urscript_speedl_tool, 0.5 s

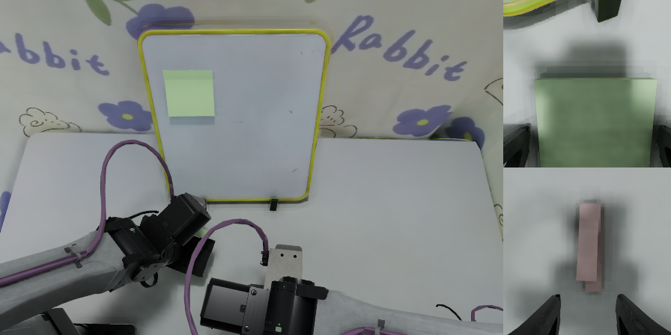R 38 639 12, -1 100 9, 99 2 -10, 38. L -138 712 132, 9 97 25, 94 0 -34, 89. Camera 728, 0 92 38, 100 0 0

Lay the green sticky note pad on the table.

speedl(in_tool([-0.001, 0.000, 0.000, 0.00, 0.00, 0.00]), a=5) # right
rq_move(147) # right
speedl(in_tool([0.000, 0.000, 0.000, 0.00, 0.00, 0.00]), a=5) # left
rq_move(1) # left
